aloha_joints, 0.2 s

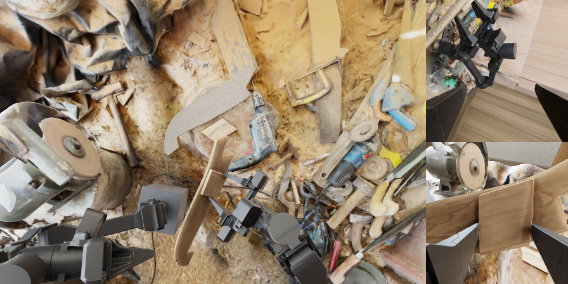R joints 44 25 31 -25 -21 -14, 124 12 262, 38 87 -31, 93 -36 11, 61. L joints -68 22 86 -80 10 -102, -7 130 422, 19 -94 -27, 30 -21 93, 86. Camera 161 37 903, 12 2 -99, 18 -98 0
[-1.190, 0.385, 1.496, -1.392, 0.166, -1.779, 1.00, 0.770, 0.432, 0.538, -0.444, -0.371, -0.246, 0.71]

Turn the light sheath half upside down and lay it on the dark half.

[-1.190, 0.385, 1.496, -1.392, 0.166, -1.779, 1.00, 0.820, 0.245, 0.398, -0.176, -0.418, 0.068, 0.54]
